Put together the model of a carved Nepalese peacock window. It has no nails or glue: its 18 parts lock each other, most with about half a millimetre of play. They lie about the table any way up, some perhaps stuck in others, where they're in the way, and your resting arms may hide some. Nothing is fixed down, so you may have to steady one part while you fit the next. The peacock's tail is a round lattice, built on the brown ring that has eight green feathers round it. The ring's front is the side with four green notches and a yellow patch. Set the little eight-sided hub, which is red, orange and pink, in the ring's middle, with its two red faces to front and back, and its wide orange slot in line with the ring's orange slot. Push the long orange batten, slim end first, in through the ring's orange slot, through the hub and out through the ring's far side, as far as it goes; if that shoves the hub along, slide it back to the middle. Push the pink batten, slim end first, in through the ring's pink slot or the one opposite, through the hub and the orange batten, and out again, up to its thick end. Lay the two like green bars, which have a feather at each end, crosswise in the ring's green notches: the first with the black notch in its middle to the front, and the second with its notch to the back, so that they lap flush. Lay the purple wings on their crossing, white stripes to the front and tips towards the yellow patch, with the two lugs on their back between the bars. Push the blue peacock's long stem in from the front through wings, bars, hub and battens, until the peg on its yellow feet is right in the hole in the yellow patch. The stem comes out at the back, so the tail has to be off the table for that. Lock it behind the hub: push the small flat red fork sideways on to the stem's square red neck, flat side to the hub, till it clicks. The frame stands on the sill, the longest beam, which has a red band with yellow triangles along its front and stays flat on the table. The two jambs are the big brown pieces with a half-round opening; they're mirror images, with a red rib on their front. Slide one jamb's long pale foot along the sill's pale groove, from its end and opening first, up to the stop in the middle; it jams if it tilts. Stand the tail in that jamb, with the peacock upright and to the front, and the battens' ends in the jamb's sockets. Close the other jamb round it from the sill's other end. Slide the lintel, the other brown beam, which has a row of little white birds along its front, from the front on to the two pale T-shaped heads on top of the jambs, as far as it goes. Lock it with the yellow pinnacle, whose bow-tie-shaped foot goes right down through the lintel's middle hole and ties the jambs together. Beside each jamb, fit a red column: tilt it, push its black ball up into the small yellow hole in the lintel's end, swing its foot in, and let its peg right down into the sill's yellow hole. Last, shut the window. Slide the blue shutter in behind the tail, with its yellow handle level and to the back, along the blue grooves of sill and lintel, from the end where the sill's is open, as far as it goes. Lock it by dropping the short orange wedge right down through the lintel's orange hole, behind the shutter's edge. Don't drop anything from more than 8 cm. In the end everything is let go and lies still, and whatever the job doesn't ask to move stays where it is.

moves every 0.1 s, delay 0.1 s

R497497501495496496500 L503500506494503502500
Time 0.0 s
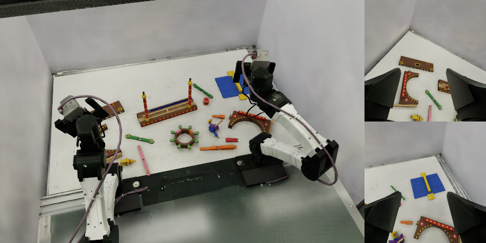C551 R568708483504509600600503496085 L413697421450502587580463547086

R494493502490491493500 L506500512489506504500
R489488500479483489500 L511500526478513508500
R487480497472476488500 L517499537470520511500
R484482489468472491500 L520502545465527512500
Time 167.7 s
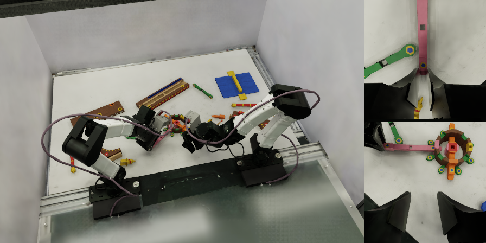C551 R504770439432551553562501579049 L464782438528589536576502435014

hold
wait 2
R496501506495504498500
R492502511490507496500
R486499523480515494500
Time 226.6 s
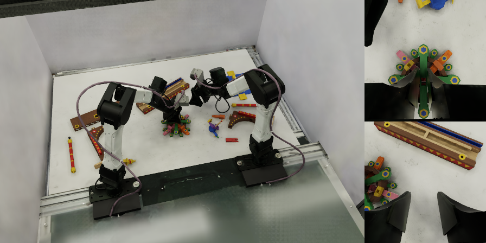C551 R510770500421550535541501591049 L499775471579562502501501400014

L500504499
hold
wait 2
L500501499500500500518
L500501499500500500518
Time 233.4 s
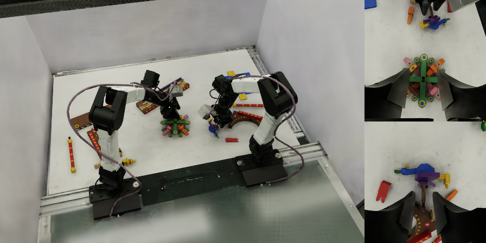C551 R540778466464592485451495587032 L498760470587550504505500400050

R500504500
R500503500
hold
hold
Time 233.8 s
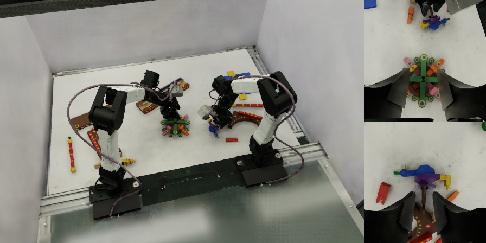C551 R540779466464592485453496588032 L498760470587550504505500400050

R501500500500500499468
R501500500500499499468
R501500500500499499479
R501500500500500499494
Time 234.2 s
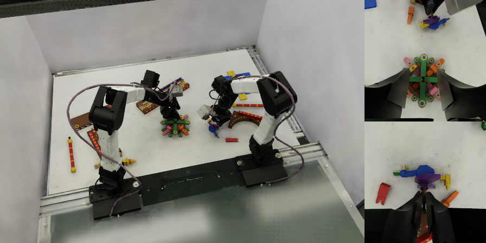C551 R540779466463592485453495588006 L498760470587550504505500400050

R501500500500499499494
R501500500500499499494
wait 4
R500489500
R499478500500500500494
R497458499501501501494 L499493500498499500500
R494439500503502504494 L498486499495498499500
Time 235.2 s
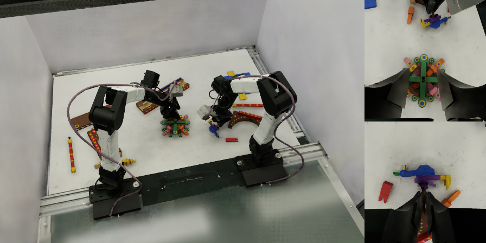C551 R541777465466593484452498588006 L498760470587550504505500400050

R493420494506504508494 L495478497490496498500
R495409486506506511494 L492474494485494497500
R499408475506509514494 L489471488479491496500
R500410467505511517494 L488468483474490495500
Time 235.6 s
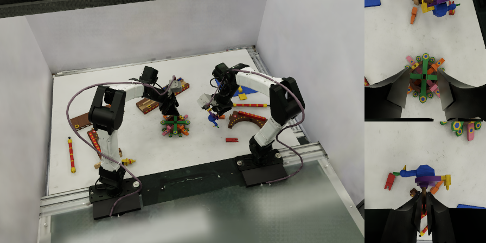C551 R539756466460591492454488588006 L496756472586550505509494401050

R497413461506514524494 L487464478469488493535
R493413458507516531494 L486459477466487491535
R480415466507519541494 L484456475461485490526
R468417475507520548494 L483455473457483489500
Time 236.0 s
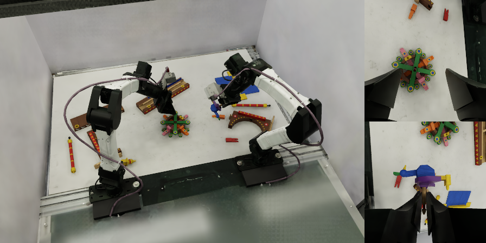C551 R540732456444582507468470590006 L490750470587549504522469408084

R450426492503519552494 L483454473454482488500
R436434507500517553494 L483453472451481487500
R430453519495515548494 L484452475451481486500
R428464526494513545494 L485451478451481485500
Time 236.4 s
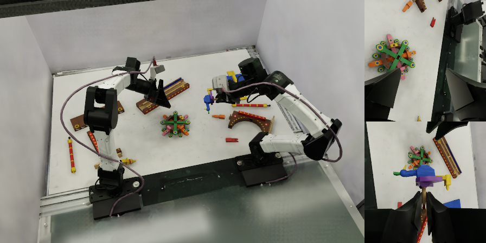C551 R529716449417553519495459591006 L483741467590544504535434433085

R437469524496510540494 L485450481451482484500
R445471520498508536494 L485449485450482484500
R459470515501506531494 L482448491449481482500
R469471511502505527494 L480449495447480481500
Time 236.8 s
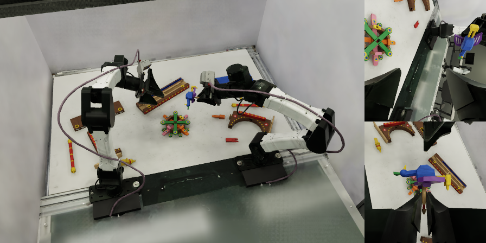C551 R512719453409535522511469595006 L476730465593537506537411474085

R478473508503504523494 L474450504446479480500
R483473506503503521494 L469448513446479479500
R486477504503502519494 L478453514472489487500
R488481504502501517494 L489459509497499496500
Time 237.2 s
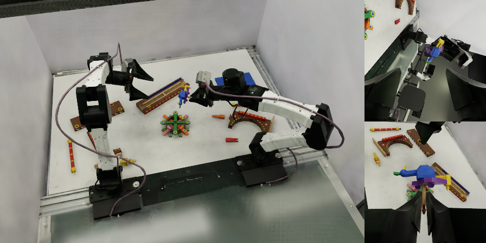C551 R506720454406525524517473595006 L466718469595529514526406520085

R489483503502501516494 L509470496519511504500
R490483502502501515494 L522480487532518509500
R490484500502501515494 L537494477535525512500
R492485500502501515494 L548504473536529514500
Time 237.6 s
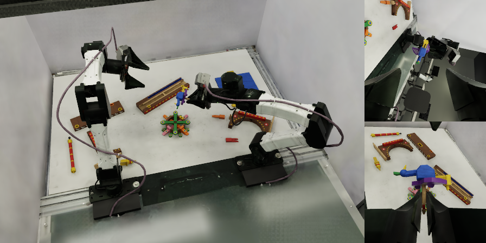C551 R504723454405521524519476595006 L467708472594531512531405498085

R493486500502501515494 L552510467526528512500
R494487500502501514494 L553513465515524510500
R494485500503500514494 L543513470505516507500
R495484500503500514494 L535512476501509504500
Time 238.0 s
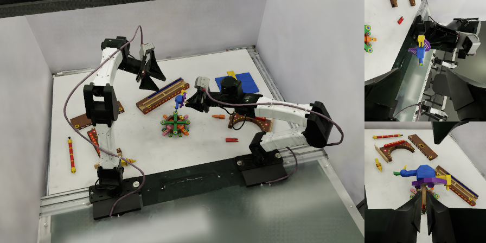C551 R502727453405518523519478596006 L484711463592540493536411471085

R496481501503501514494 L525510484500504502500
R496478501503501513494 L520507490
R496475501503501512494 L513500494
R497475502504501511494 L509498495
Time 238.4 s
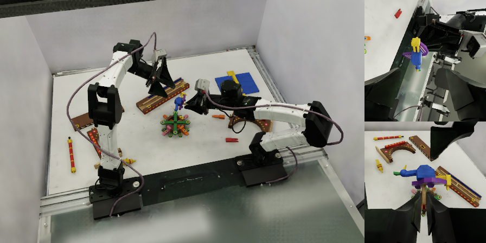C551 R502728453404516523520479596007 L489715460590542489537412471085

R498477502503501510494 L506495493
R498477502503501510494 L504495492
R498478502503500510494 L504496491
R499481502503500508494 L504496490
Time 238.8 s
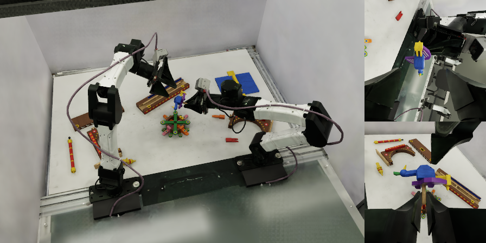C551 R501726453404512524521479596007 L490716461590542490537412471085

R500485501503500507494 L503495491
R500490500502500504494 L502496495
R500495500
L500502501
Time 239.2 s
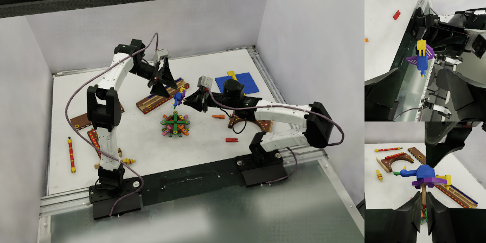C551 R501722453403506524522478595007 L491714458590541490537412469085

R500502500 L500503501
R500502500 L500503501
R500502500 L500502501
R500502500
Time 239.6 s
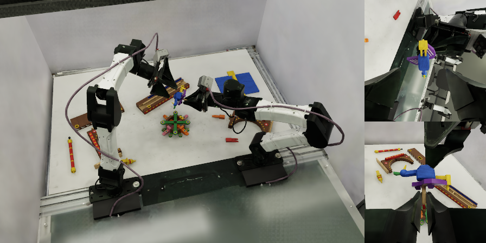C551 R501722453403506524523478595007 L491714458590541490537412469085

hold
R500502500
R500502500
R500502500
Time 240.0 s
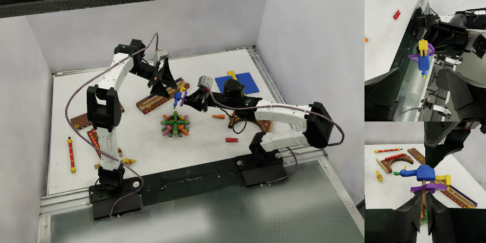C551 R501722453403506524523478595007 L491714458590541490537412469085

hold
L500490500499498500500
L500479499499497500500
L497457496501494500500
L495437493503492499500
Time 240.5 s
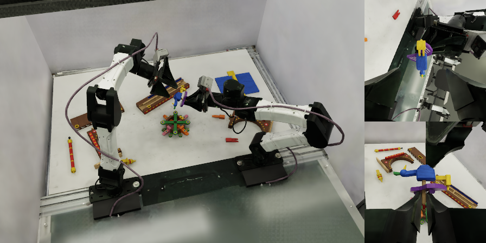C551 R501722453403507524522478595007 L491711459591541491537412471085

L489422486504489498500
L485414477505487497500
L478412468506485496500
L474413463507483495500
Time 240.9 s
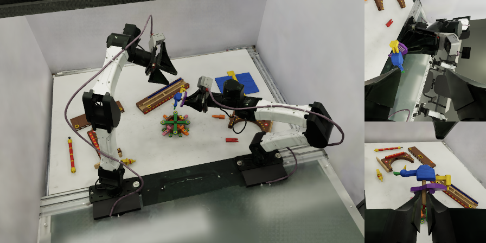C551 R501723453403507524522479595007 L490692457592539501537413468085

L473420456507483494500
L474426453506483494500
R500498500 L476434446505483493500
L477438442504482493500
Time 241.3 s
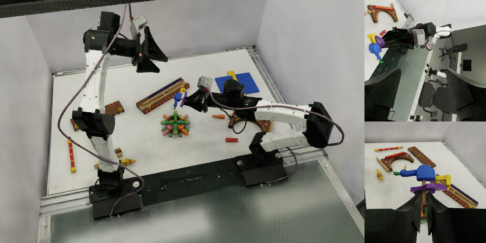C551 R501723453403507524522479595007 L482664444593530521536415462085

L480451434498480491500
L482457429493478489500
L488490451479476489500
L492516479469475490500
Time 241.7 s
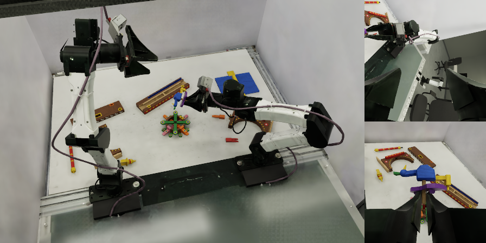C551 R501723453403507524522479595007 L477651424591522536535412468085

L498548519461476493500
L500560548461477496500
L504567562467480500500
L506566560474481502500
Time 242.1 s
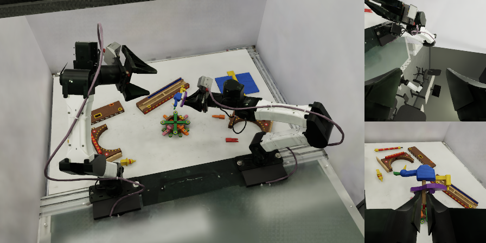C551 R501723453403507524522479595007 L477669424584536541532407518085

L509564554482483504500
L511563549487485505500
L514557545492487506500
L516553544495488506500
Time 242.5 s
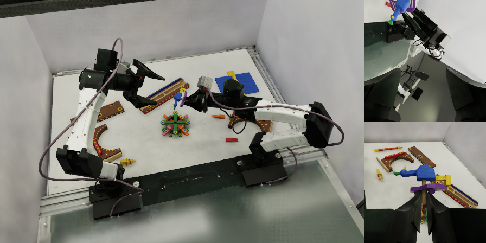C551 R501723453403507524522479595007 L481693436577552537534418545085

L516543540499490505500
L516537538500491504500
L514526533502493503500
L514519529504494502500
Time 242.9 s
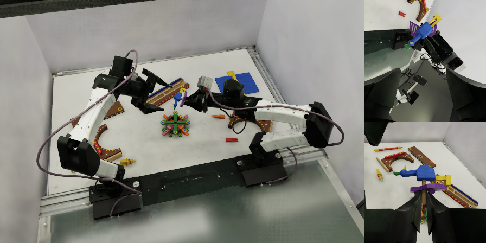C551 R501723453403507524522479595007 L486708444572559536536424553085

L514515526504495501500
L514515524504496501500
L515514523504496501500
L516514522504497500500
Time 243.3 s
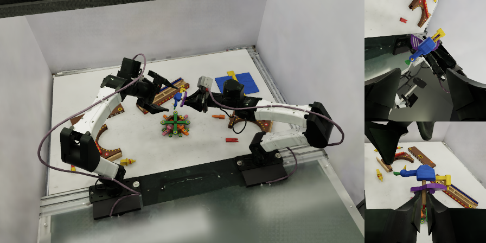C551 R501723453403507524522479595007 L490713447571561537537424554085

L516512520504497500500
L515510520505497500500
L511505517505497500500
L506502514505497499500
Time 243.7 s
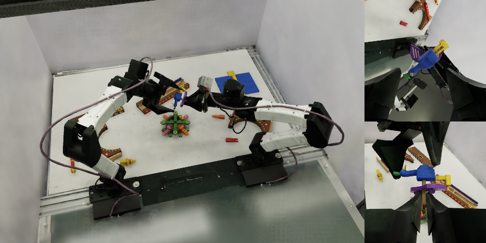C551 R501722453403507524522478595007 L495718451570561536537425554085

L502499511505497499500
L501499509504497500500
L500499508504497500500
L500498508504497500500
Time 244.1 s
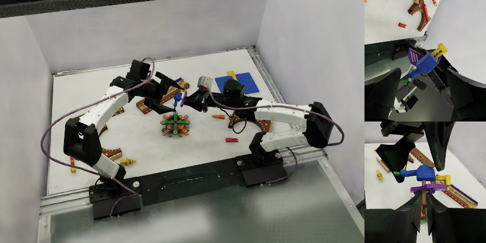C551 R501722453403507524522478595007 L496718452570561538536424554085

L500498506503498500500
L500499504
L501499502
hold
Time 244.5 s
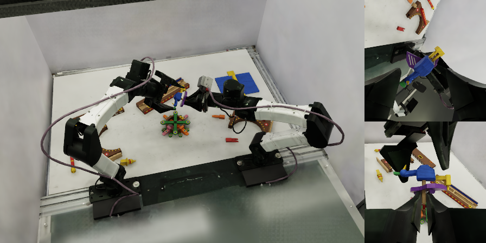C551 R501722453403507524522478595007 L496718454569560541536423553085

hold
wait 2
L502504500
L504508501499499500500
L506509502
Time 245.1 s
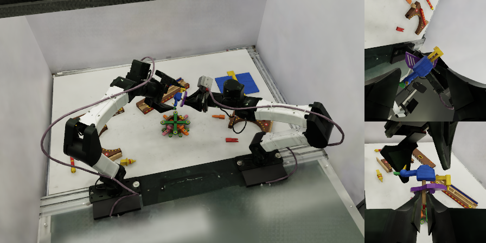C551 R501722453403507524522478595007 L496718454569559541535422552085

L507509504
L507507506
L506505507
L506506506
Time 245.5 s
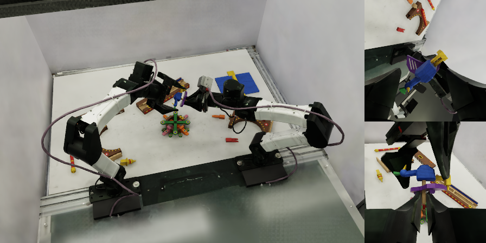C551 R501722453403507524522478595007 L498721454569560541535423553085

L506505506
L505504504
L503503503
L501502502
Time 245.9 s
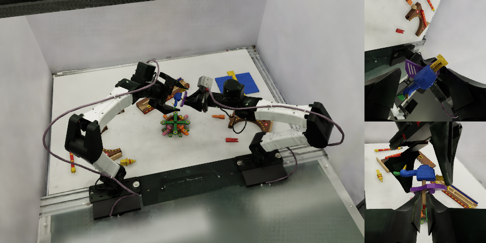C551 R501722453403507524522478595007 L500722455569560541535423553085

L500502502
L500502501
L500502501
hold
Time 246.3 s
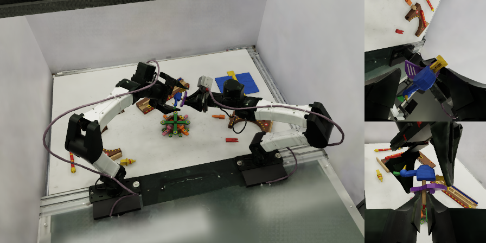C551 R501722453403507524522478595007 L500722456569559541535423553085

hold
hold
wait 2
L500500500500500500460
L500500500500500500460
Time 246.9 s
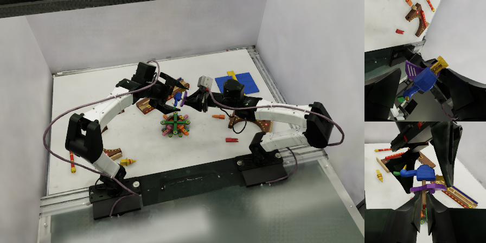C551 R501722453403507524522478595007 L500722456569560541535423553080

L500500500500500500460
L500500500500500500460
L500500500500500500460
L500500500500500500460
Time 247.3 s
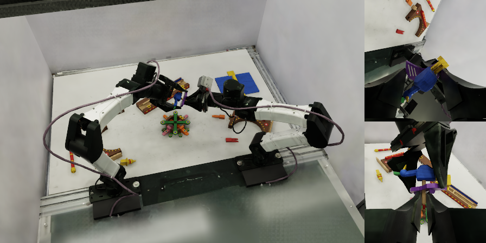C551 R501722453403507524522478595007 L500722456569560541535423553065

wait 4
L500499500504501502490
L500498500508503504490
L500498501512504506490
L500497501516506508490
L499495500518507506490
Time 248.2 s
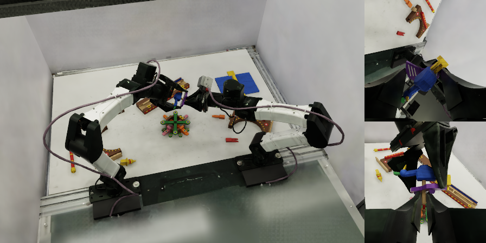C551 R502723454404507525523478595007 L500723456568560543538421548065

R499498499 L499494499520508504490
R499497499 L499494499521509501490
R499498499 L499493499521509500490
R499498499 L499493499521510500490
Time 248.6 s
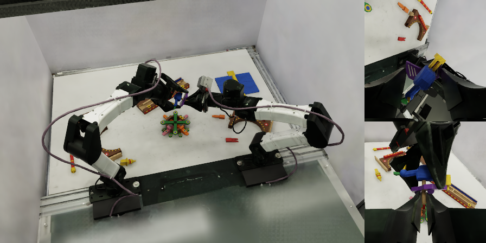C551 R502723454404508525523478595006 L500722457569555547542416536065

R499497499 L499493499522510500490
R499497500 L499492499522511499490
R499496500 L499491499523512499490
R499496500498500503494 L498489499524512499490
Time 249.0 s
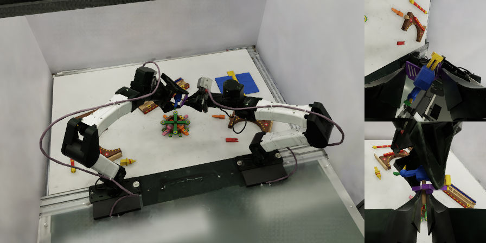C551 R502724454403509525522476594006 L500723457573546550542412521065

R499495500498500503494 L498488499526513500490
R499494499498500504494 L497486498529513500490
R499493499498500504494 L497485498531514500490
R499493499497500504494 L496484498532515500490
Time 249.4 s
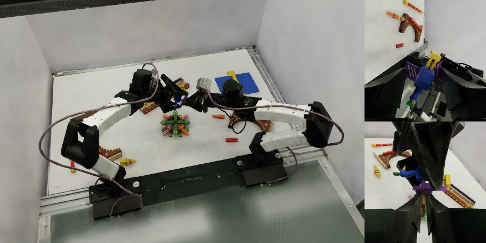C551 R501724454403509524521475594006 L500723457577540550540409511066

R500494500497501504494 L496483498533515501490
R500496500498501503494 L496485498531513501490
R500497501 L496486498531512502490
L496488498526510502490
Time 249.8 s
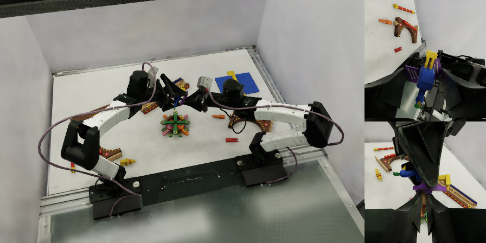C551 R501722454403507525523478595006 L500721457582529549538408492065

L496489498522508503490
L497490498518507503490
R501502499 L497491498516506503490
R501502498 L497491498515505503490
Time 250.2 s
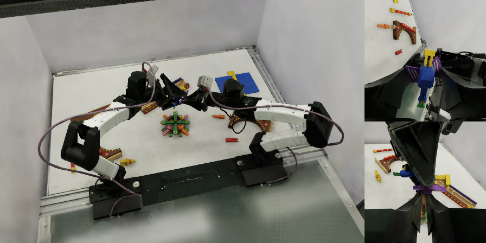C551 R501722454403506525524478595006 L500720457583526549537409484064

R501502498 L497491498515505502490
R501503498 L497492498514505502490
R501503499 L497493498512504502490
R501504499 L497494499510503502490
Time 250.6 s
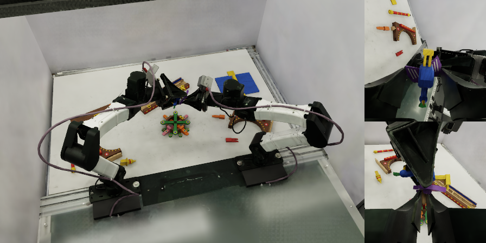C551 R501721454403505525523478595006 L500720457584523548537410478064

R501505500 L498496500507502502490
R502506500 L498497501504501501490
R502507501499501497494 L498499501
R502508501500501497494 L498499502
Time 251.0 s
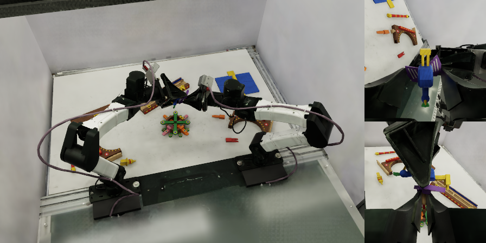C551 R501720453403503524523481595006 L500718456587519546537414465064

R501510503502501495494 L498502502495497500490
R501513503503501494494 L498506503492496500490
R501513503503501493494 L498506504492495500490
R501513503503500494494 L498506503492495500490
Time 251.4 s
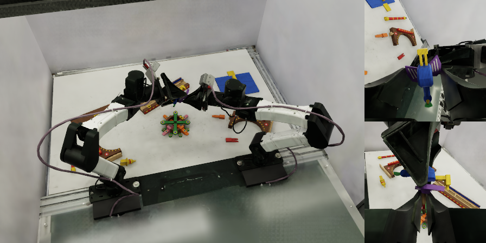C551 R501719453403502524523482596006 L500717456587518546537415463064

R501513502503500494494 L499503501496498500519
R501513502502500494494 L500499499501500500519
R501512503502501495494 L500498500502501500518
R500509502499501497494 L503497497503502500500
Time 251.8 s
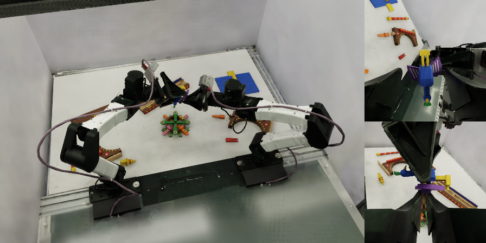C551 R501720453403504523522478595006 L498717457586519548538414466081

R500505502 L506497495502503500500
R499503501 L506497495502503500500
L506497495502503500500
L506497495503503500500
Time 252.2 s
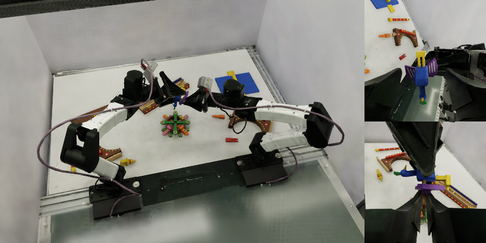C551 R501722453403507523521477595006 L498717457586519548538414466082

L506497495503503499500
L505497496502503499500
R500498500 L505497497502503499500
R500498500 L504497497502502499500
